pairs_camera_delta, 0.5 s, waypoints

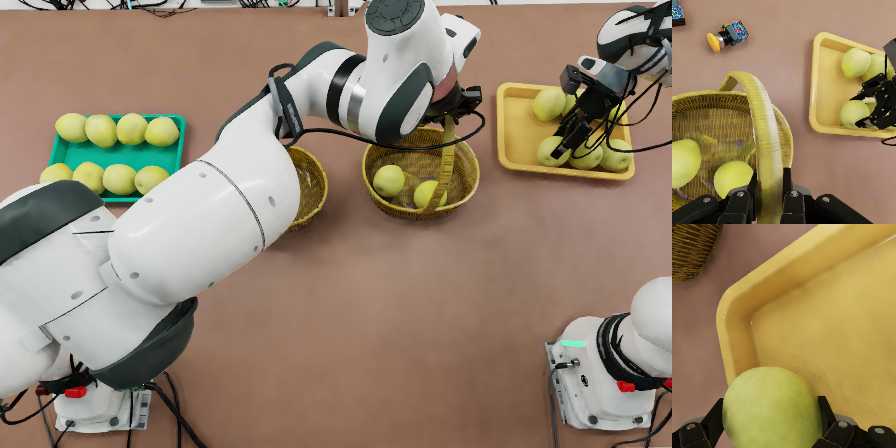R 538 -184 1019, -37 67 65, 35 -55 76, 78. L 216 -199 782, 42 13 90, 90 -12 -41, 21. Camera 938, -1 -35 -94

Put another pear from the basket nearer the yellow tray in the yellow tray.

R: position x=+0 y=-3 z=+3 rotation rx=+0.0 ry=-0.7 rz=-0.3 grip=+11 | L: position x=+0 y=+0 z=+0 grip=-21
